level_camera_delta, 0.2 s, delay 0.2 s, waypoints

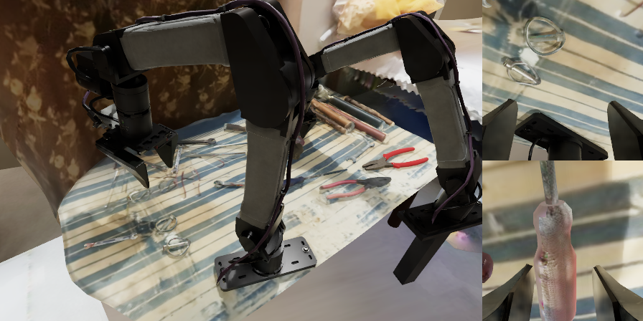R 178 506 759, -11 95 29, 92 -2 39, 41. L -177 383 439, -13 99 7, 50 0 87, 66. Camera 523, 0 63 78, 100 0 0

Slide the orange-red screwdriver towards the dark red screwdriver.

R500495501501502500501 L500499500500500500501
